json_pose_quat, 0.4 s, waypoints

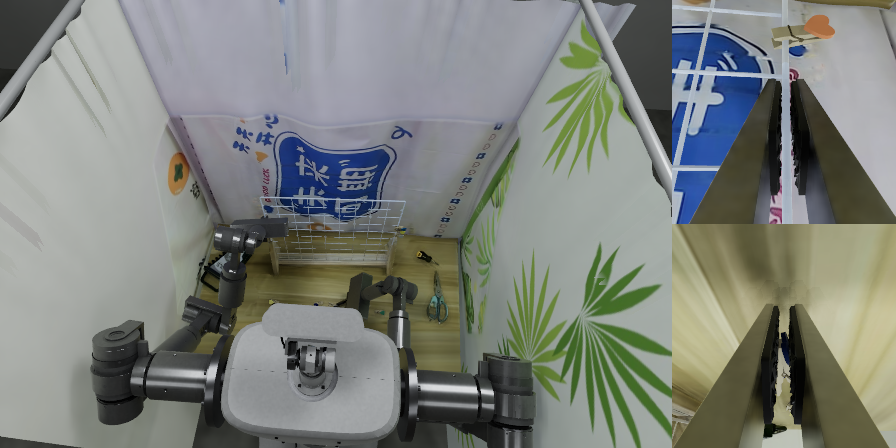R 405 -49 31, 6 50 -87, -100 9 -1, 4. L 568 221 354, 69 8 -72, -13 99 -1, 4. Camera -159 -36 1514, 53 1 -85, 7 -100 2
{"right": {"position": [0.405, -0.049, 0.031], "rotation": [0.196, -0.653, 0.712, 0.169], "gripper": 0.004}, "left": {"position": [0.568, 0.221, 0.354], "rotation": [0.375, -0.062, 0.925, 0.020], "gripper": 0.004}}

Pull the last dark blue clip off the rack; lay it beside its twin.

{"right": {"position": [0.401, -0.048, 0.014], "rotation": [0.195, -0.654, 0.710, 0.171], "gripper": 0.026}, "left": {"rotation": [0.372, -0.058, 0.926, 0.026], "gripper": 0.000}}
